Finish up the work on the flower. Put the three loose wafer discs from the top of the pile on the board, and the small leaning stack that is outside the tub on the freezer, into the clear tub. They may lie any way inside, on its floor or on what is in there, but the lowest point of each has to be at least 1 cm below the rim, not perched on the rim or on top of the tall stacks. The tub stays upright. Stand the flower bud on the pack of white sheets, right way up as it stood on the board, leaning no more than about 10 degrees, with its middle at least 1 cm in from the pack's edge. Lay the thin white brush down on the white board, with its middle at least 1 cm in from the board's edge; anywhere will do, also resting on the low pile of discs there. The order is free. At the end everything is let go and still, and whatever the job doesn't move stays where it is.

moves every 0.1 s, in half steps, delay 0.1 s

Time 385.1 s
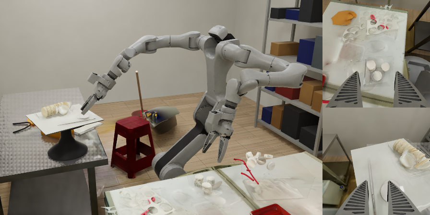C520 R393659676436574481472500596051e485591767 L560684591468593481449500586098e661584626

R500500500500500500492
R500500500500500500492
R500500500500500500492
R500500500500500500492
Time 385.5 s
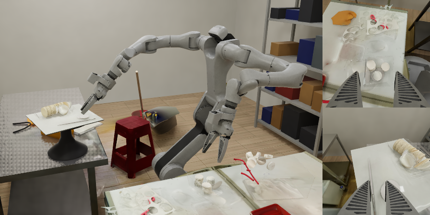C520 R393659676436574481472500596038e485591767 L560684591468593481449500586098e661584626

R500500500500500500492
R500500500500500500492
R500500500500500500492
R500500500500500500492
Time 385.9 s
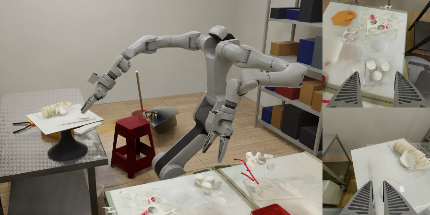C520 R393659676436574481472500596026e485591767 L560684591468593481449500586098e661584626

R500500500500500500492
R500500500500500500492
R500500500500500500492
R500500500500500500493
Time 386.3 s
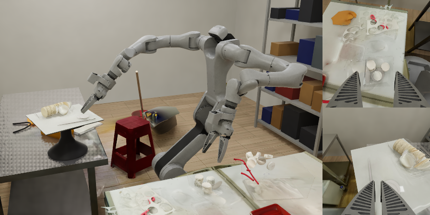C520 R393659676436574481472500596013e485591767 L560684591468593481449500586098e661584626

R500500500500500500495
R500500500500500500495
R500500500500500500495
hold
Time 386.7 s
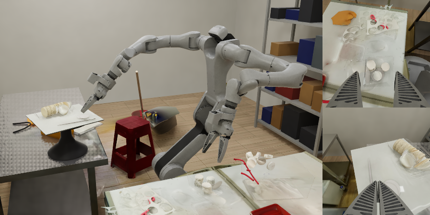C520 R393659676436574481472500596000e485591766 L560684591468593481449500586098e661584626

hold
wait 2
R494510498
R491522497
R486528497
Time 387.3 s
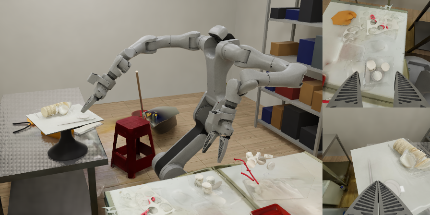C520 R392660675436574481472501596000e485592766 L560684591468593481449500586098e661584626

R487530500
R489526500e503494486
R494522500e500488489
R491504497
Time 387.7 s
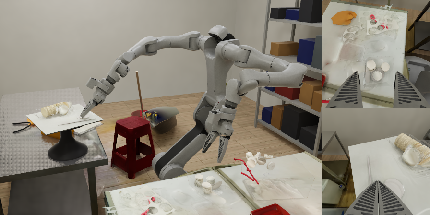C520 R391667675436575481472500596000e486593764 L560684591468593481449500586098e661584626

R492506497
R496514501
R497516503
R495514502
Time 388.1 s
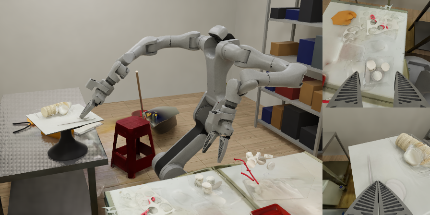C520 R390668674436575481472501596000e486592763 L560684591468593481449500586098e661584626

R495508507e497488501
R496504511e495482509
R497494509
R497494509
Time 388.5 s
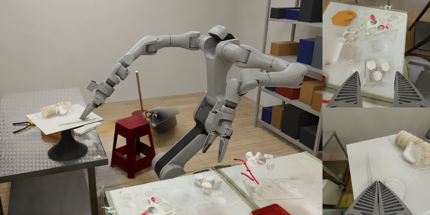C520 R390669676436575481472500596000e486591764 L560684591468593481449500586098e661584626

R496498511
R496498511
R496498511
R496498511e496482505
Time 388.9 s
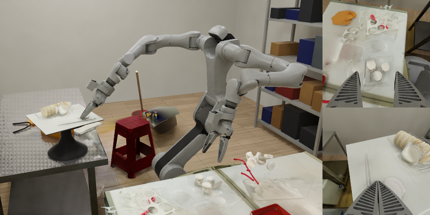C520 R391669677436575481472501596000e485590766 L560684591468593481449500586098e661584626

R496498511e496478505
R500500500
R500500500500500500500
hold
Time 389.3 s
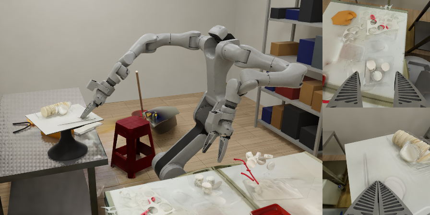C520 R391670678436575481472501596000e485589767 L560684591468593481449500586098e661584626

hold
hold
hold
hold
hold
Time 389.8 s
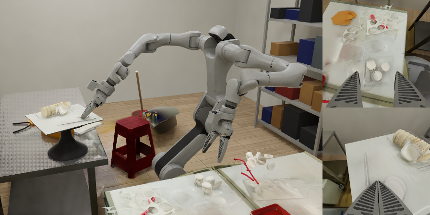C520 R391670678437575481472501596000e485588767 L560684591468593481449500586098e661584626

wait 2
R502488501
R504478501
R505468498499498502500
R506466496
R504462495
